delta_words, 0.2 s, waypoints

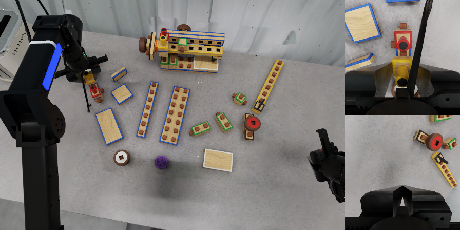R 362 574 110, 3 91 42, -28 -39 88, 0. L -285 673 401, 1 100 0, -92 1 -38, 31. Camera 757, 0 93 37, 100 0 0

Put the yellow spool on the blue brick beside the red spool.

R right 1 up 1 near 1 tipaway 0 L left 2 down 20 tipnear 1 ccw 1 close 31
